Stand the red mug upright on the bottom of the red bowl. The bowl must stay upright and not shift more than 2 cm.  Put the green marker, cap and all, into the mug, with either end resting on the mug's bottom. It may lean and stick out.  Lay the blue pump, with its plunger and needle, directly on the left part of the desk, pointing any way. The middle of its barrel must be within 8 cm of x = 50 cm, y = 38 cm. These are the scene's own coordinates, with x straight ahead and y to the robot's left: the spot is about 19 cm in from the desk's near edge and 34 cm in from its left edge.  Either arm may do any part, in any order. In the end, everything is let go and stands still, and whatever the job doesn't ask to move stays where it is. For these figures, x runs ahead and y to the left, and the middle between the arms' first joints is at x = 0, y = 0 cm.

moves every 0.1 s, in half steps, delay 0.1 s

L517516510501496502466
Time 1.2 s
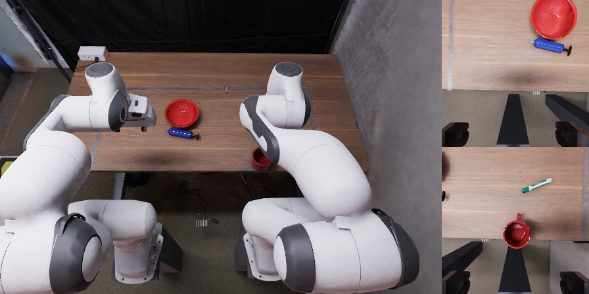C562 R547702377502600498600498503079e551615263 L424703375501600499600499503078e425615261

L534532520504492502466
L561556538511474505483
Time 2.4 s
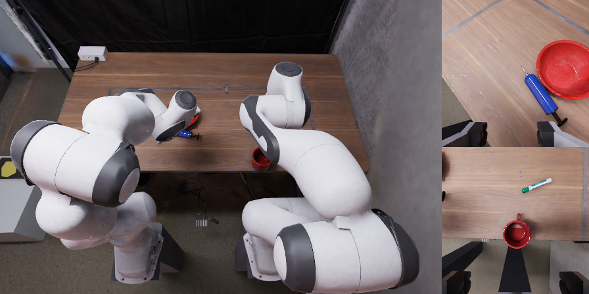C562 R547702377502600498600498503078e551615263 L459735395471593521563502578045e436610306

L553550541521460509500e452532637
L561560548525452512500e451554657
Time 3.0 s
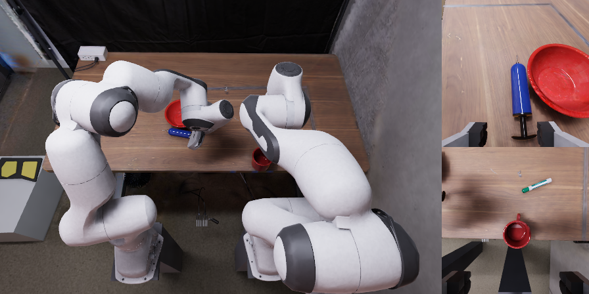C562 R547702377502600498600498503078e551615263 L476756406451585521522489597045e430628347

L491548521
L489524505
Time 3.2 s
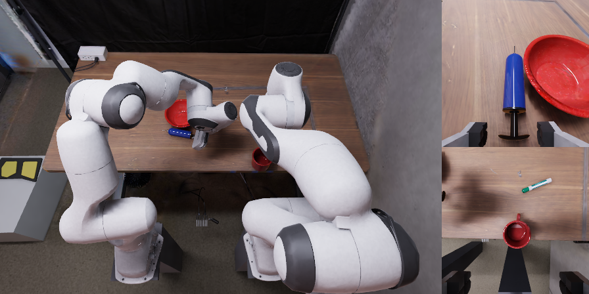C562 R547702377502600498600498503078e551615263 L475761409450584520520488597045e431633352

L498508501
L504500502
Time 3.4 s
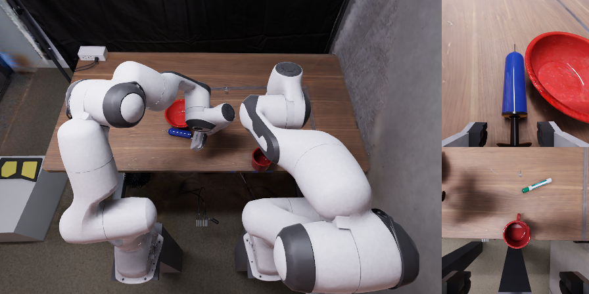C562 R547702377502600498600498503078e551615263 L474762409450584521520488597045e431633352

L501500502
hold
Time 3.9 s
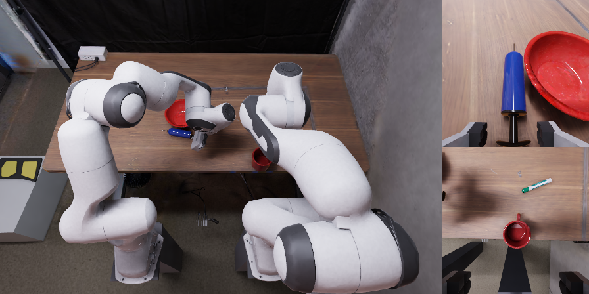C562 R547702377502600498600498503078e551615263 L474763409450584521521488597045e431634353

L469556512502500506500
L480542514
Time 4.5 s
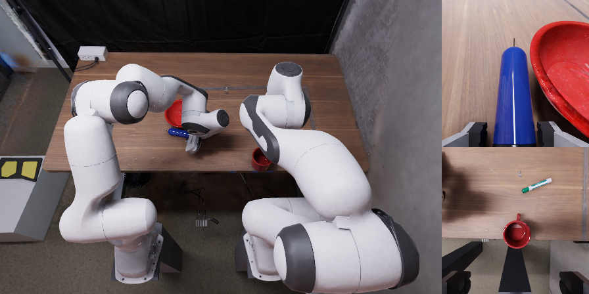C562 R547702377502600498600498503078e551615263 L467774412447582522521488597035e430640358

L504500502502500499491
L501500502500500500491
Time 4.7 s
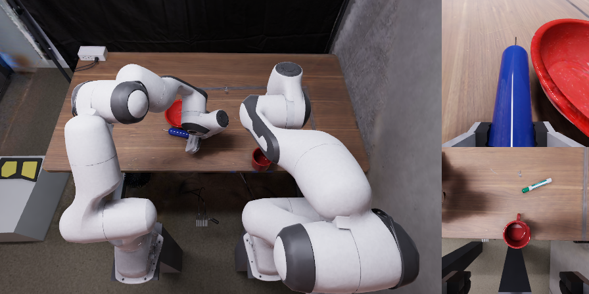C562 R547702377502600498600498503078e551615263 L467774412447582522521487597035e430640359

L500500500500500500491
hold
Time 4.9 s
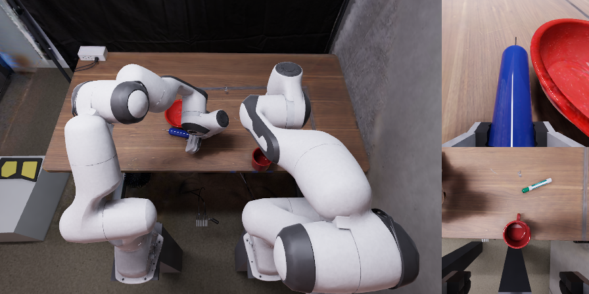C562 R547702377502600498600498503078e551615263 L467774412447582522521487597035e430640358

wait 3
L496476483
L492454464
L485430462
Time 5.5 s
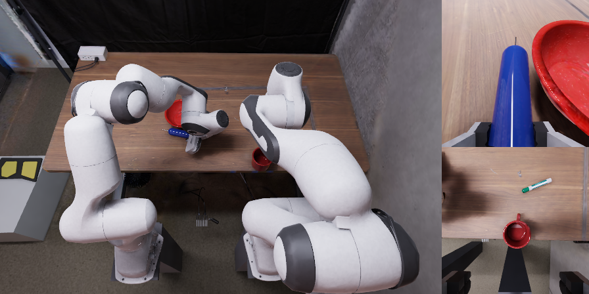C562 R547702377502600498600498503078e551615263 L467770409447582522521487597035e430636355

L486424473
L491456491
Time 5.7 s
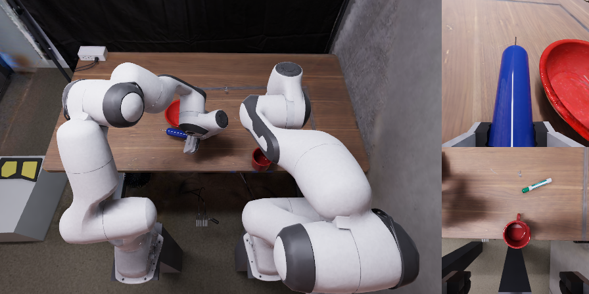C562 R547702377502600498600498503078e551615263 L465762406447582523521486597035e429631350

L497488495
L500508497
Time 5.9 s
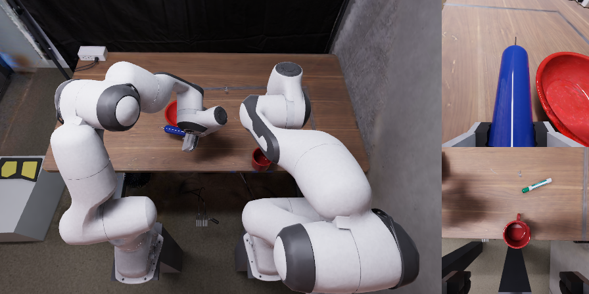C562 R547702377502600498600498503078e551615263 L465760406447582523521487597035e429629348

L500504500
L498498504
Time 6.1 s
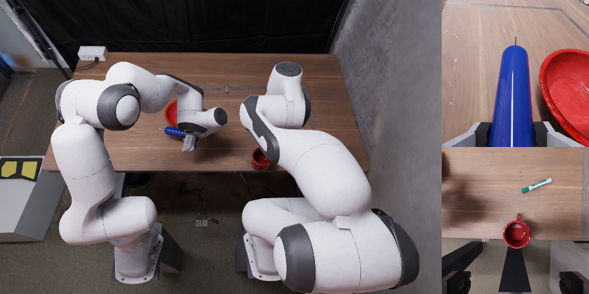C562 R547702377502600498600498503078e551615263 L465761406448582522521487597035e429629348

hold
hold
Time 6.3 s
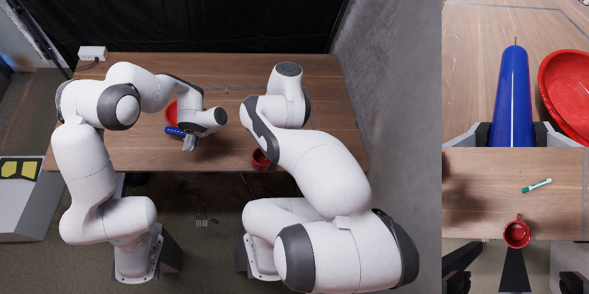C562 R547702377502600498600498503078e551615263 L465761406447582522521487597035e429629348

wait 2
L482486503
L465474505
L420474512
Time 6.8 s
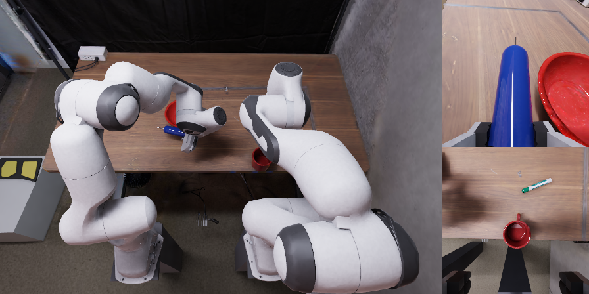C562 R547702377502600498600498503078e551615263 L461758407447582523521486597035e428627346

L390486514
L366498518
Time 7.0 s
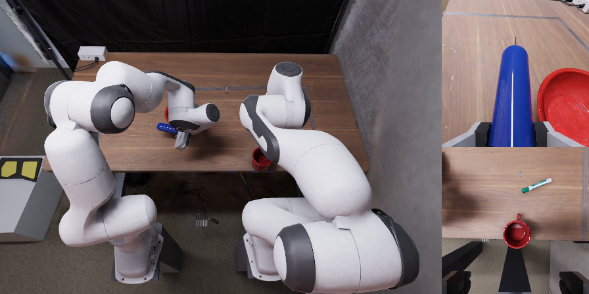C562 R547702377502600498600498503078e551615263 L446756409447582522520487597035e423624341

L367500520
R496522498500502500462 L372502519
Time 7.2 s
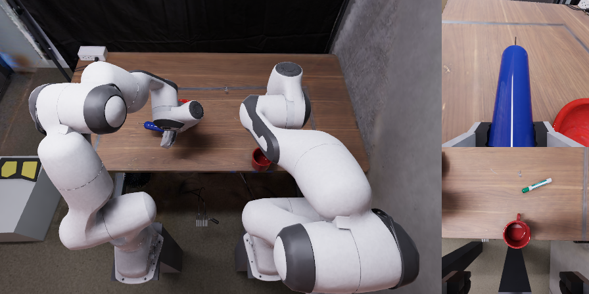C562 R547702377502600498600498503078e551615263 L436756410447582522520487597035e420623340

R492544499500504500462 L372506519
R483584497501508502475 L375522520
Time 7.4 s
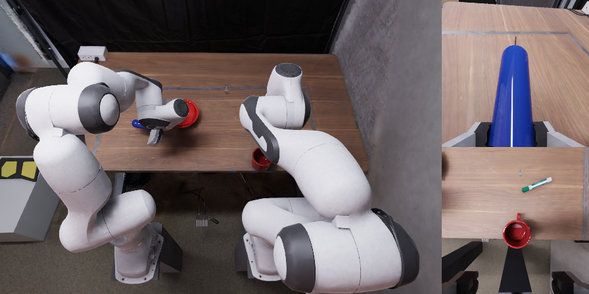C562 R546708376502600498600498501035e551614266 L419757413447582522520487597035e414622338

R479604498503514500500 L377536520e461522520
R477618494504516502512 L415558518e466538541
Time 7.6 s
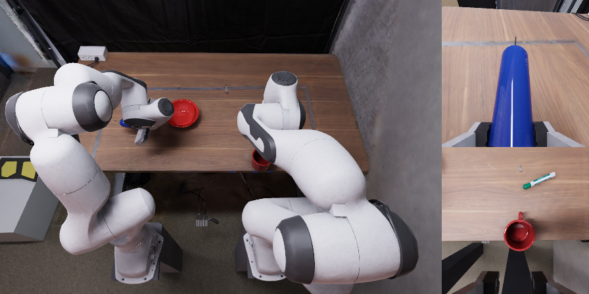C562 R545717376501600498600499496039e550613270 L409760414447582522520487597035e411624340

R475620496504516502500 L449570514
R479606498503514500500 L487558509
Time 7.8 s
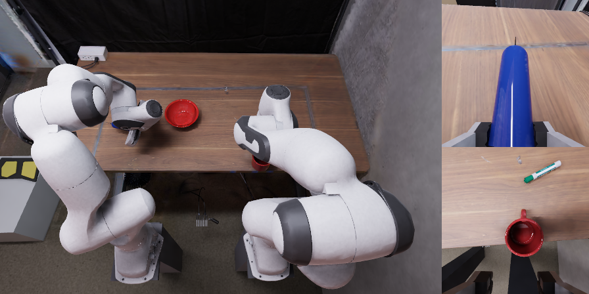C562 R542732374500600499599499489039e549610282 L402768415448582522521487597035e407629345

R481594501503512500500 L497542507
R487564502501506502500 L501524504
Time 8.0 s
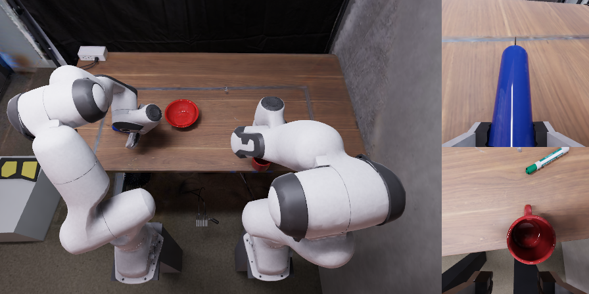C562 R541739375501600500599499486039e549609290 L402771415448582522521487597035e406631347

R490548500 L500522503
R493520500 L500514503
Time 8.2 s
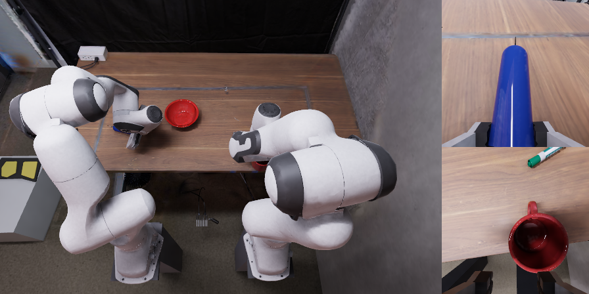C562 R540745374500600500599500486039e548608298 L402773415448582522521487597035e406633349

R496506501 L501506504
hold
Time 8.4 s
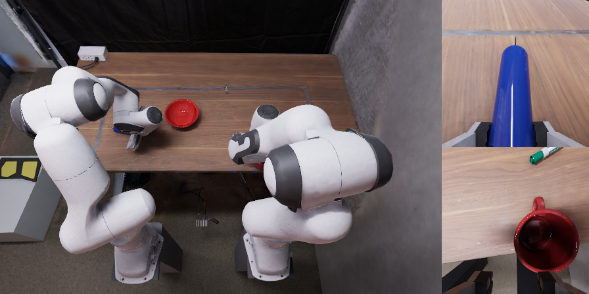C562 R540745374500600500599500486039e548608298 L402774416448582523521487597035e406633349

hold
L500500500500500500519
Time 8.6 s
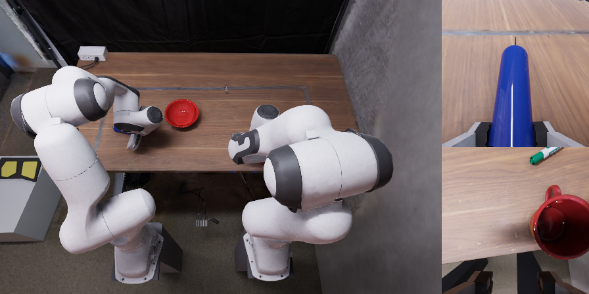C562 R540745374500600500599500486039e548608298 L402774416448582523521487597035e406633349

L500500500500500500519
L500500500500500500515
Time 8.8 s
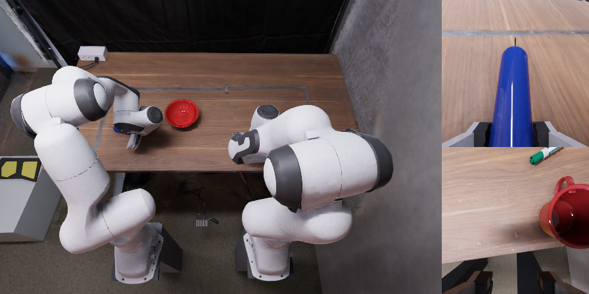C562 R540745374500600500599500485039e548608298 L402774416448582523521487597054e406633349

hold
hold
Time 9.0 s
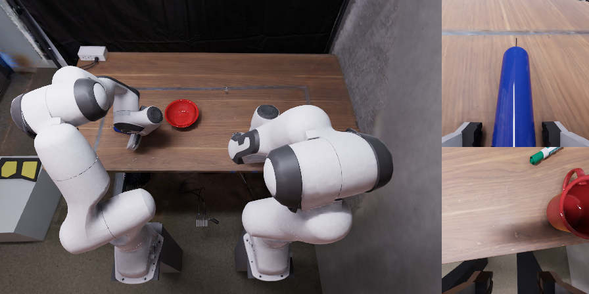C562 R540745374500600500599500485039e548608298 L402774416448582523521487597054e406633349

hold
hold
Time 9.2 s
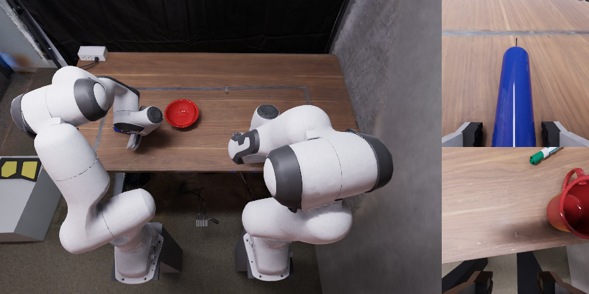C562 R540745374500600500599500485039e548608298 L402774416448582523521487597053e406633349

hold
R521488512 L500478500
R542476524 L500456500
R579480547 L500424497497504495500
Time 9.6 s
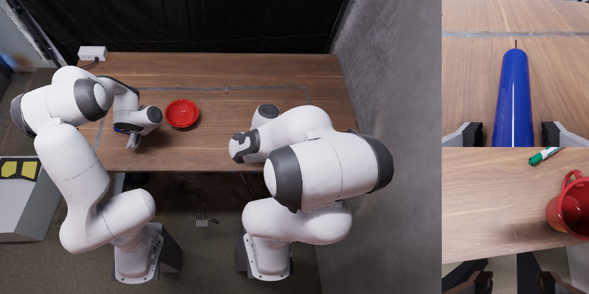C562 R543743376500600500599500485039e549608297 L402770416447582523521486597053e407630346

R598496556 L498412494492508489500
R581522546 L489416488483516475500
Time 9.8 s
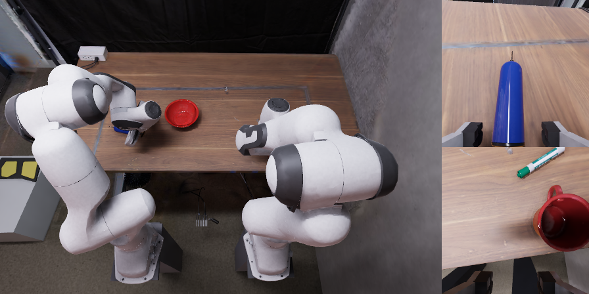C562 R553741382500600500599500485039e550609301 L402761416451584523523488596053e408625340

R548532530 L487436485475520468500
R510522510 L491464487482514474500
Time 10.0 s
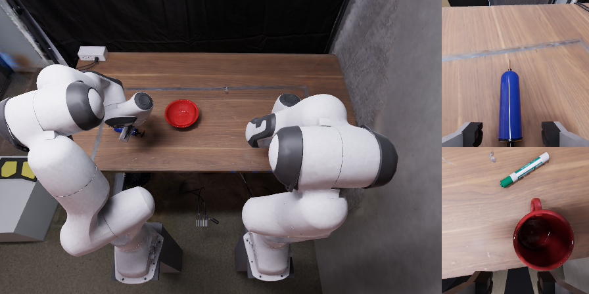C562 R558745385500600499599500485039e552609307 L401753414462591519530492595053e408621333

R505506504 L490472485485514479500
R504498502 L495476486488514484500
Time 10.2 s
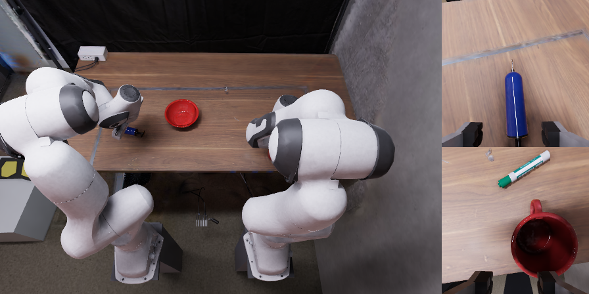C562 R558746385500600500599500485039e552609309 L400751414469594516534495594053e408619330

L482468481485514479500
L483474483486512480500
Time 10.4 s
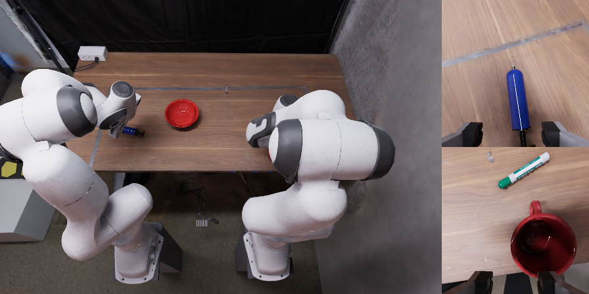C562 R559745385500600500599500485039e552609308 L398748412476596513538497593053e408617326

L478480476483514475500
L479488478488512484500
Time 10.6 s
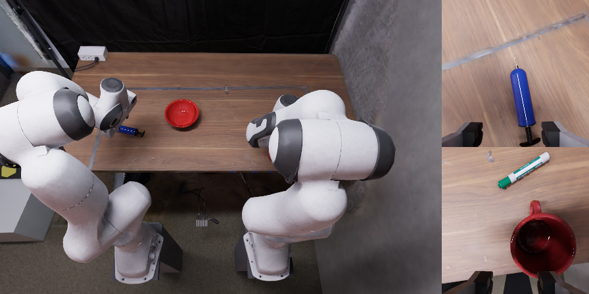C562 R559745385500600500599500485039e552609308 L396746410484598508542499591053e408616324

L470490472487514478500
L482494478490512482500
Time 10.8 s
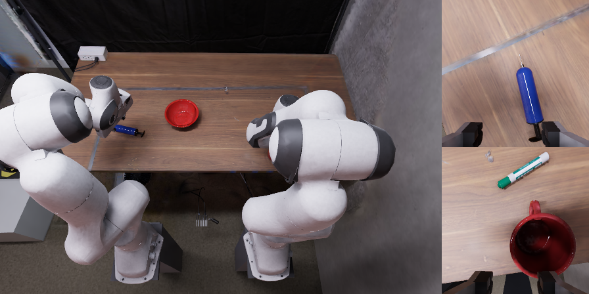C562 R559746385500600500599500485039e552609309 L393746407490599505546500589053e407615322

L477494477495506489500
L473496480
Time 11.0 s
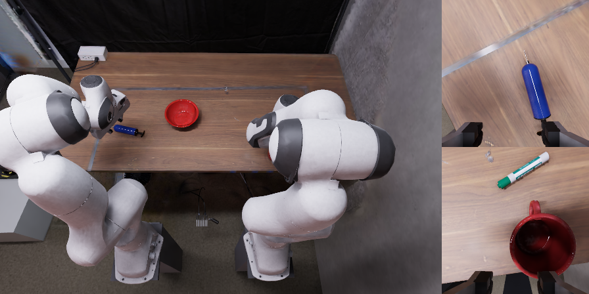C562 R559746385500600500599500485039e552609309 L390745405495600503548500588053e407615320

L486500483
L494498495
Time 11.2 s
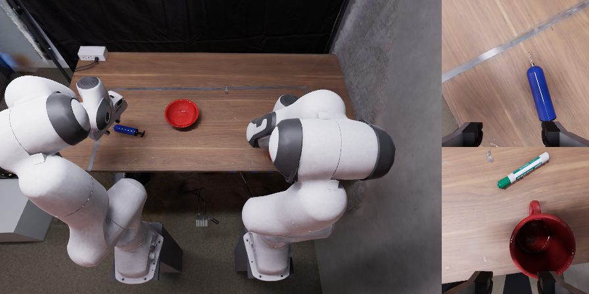C562 R559746385500600500599500486039e552609309 L388745403495600503548500588053e408615319

L504500502
hold
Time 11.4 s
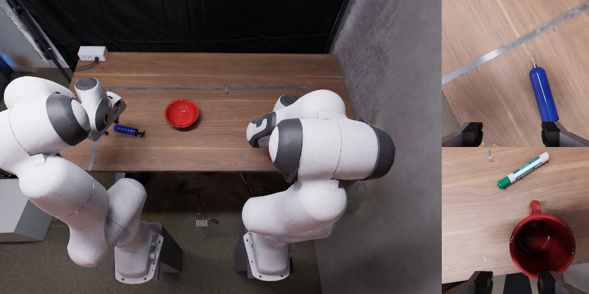C562 R559746385500600500599500485039e552609309 L389745403495600503548500588053e408614319

hold
hold
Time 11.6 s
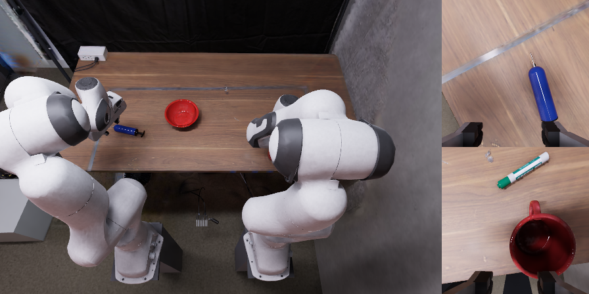C562 R559746385500600500599500485039e552609309 L389745403495600503548500588053e408614319

R501528512
R502556523
R503580525
